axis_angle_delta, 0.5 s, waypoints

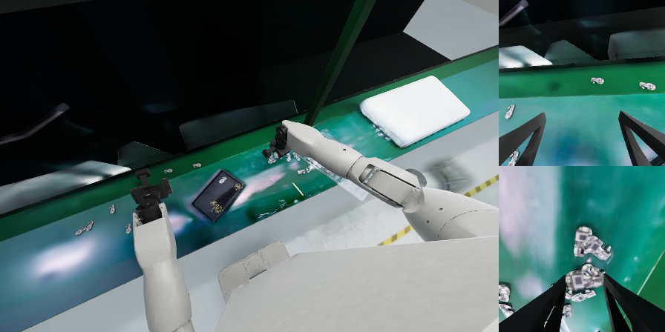R 567 -340 45, 1 0 -100, 99 15 1, 45. L 600 273 170, 80 7 -60, -1 -99 -14, 89. Base. Head -25 62. Camera 183 33 875, 41 -21 -89, -43 -90 2

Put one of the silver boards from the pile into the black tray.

right position: -1.3 14.5 2.1; rotation: -0.04 0.08 1.00 9.0; gripper: 4.0
left position: 0.0 0.0 0.0
base: 0.0 0.0 0.0
head: 0.0 -0.1
